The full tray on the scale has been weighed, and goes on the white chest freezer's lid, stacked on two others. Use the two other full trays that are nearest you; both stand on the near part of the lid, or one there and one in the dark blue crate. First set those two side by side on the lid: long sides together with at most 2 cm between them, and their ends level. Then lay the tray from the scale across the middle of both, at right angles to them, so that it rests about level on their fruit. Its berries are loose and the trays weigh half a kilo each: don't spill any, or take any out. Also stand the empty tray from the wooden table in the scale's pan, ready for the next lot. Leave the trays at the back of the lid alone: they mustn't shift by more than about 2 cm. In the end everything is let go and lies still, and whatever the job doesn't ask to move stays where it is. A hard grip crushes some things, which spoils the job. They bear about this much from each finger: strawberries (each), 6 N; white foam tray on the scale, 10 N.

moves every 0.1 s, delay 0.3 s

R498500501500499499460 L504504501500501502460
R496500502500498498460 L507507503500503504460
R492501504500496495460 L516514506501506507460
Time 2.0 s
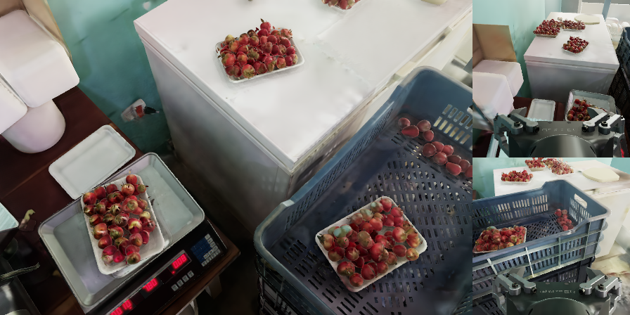C563 R654663264471564571593501537102e618630145 L366622307548564560578499438102e367604182

R488501506500494493460e503482497 L521519508502507509460
R484501508500492492460e504479498 L532526511503510513460
R481503508499490491465 L537530514503513516465
R478503510500489488480 L546535516504515518480e495514511
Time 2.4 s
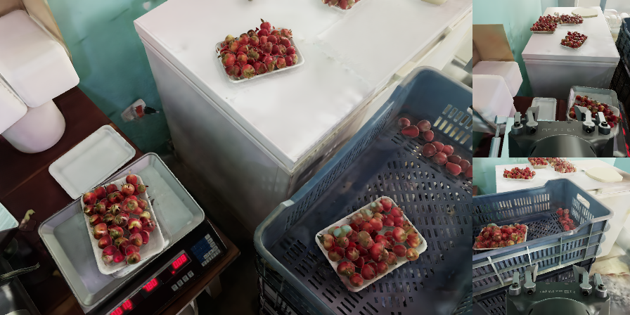C563 R652663266471565571591497540054e619629145 L369626309546566559575505434055e367605183

R475502512501487486492 L549538518505516519491e494517513
R471501513501485486500e506487503 L553537519507518519500
R470501514502485485500e507485504 L552537520508517519500
R470504513501485484500 L551539518508517519500
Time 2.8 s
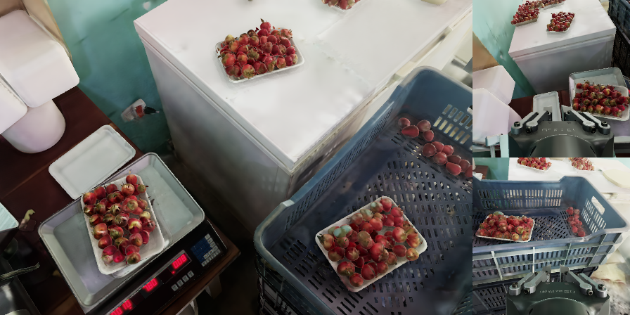C563 R646664269472569566583484553013e620624146 L383638316539574556559526424015e366608185

R469504513501484485500 L551540516508517519500e493508522
R469503513502484485500 L548540514509517519500e494509522
R470503512503484485500 L547538513510517518500
R470504512502484485500 L540538508510516517500
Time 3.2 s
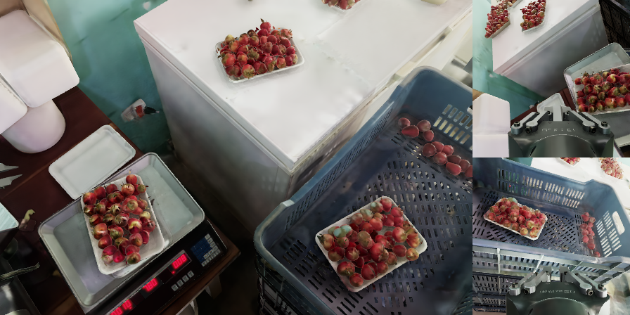C563 R636665275474575561565466568013e623620147 L403652325529576558530550419013e364609192

R471506511502484485500 L535539503510515517500
R472507510502484485500 L527537499509514517500e497502513
R473509509501484485500 L522535495509513517500e498505511
R474512507501484486500 L513529494509511515500
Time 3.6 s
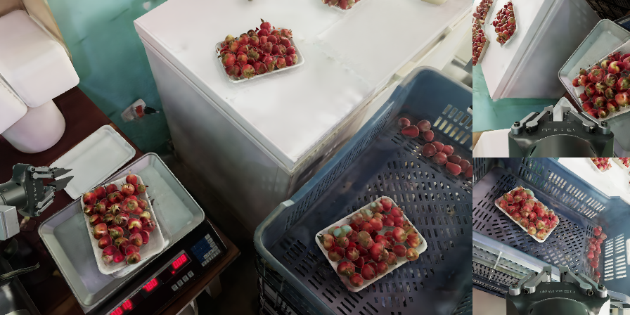C563 R626667281478578558540453579013e626618151 L419666332522573565496567426013e362609200

R475514506500484486500 L508527490508511515500
R477517504499484486500 L500525488508509516500
R476517503500483486500 L497523486507508515500e501503493
R479518501499484487500 L493520483506507515500e502506487
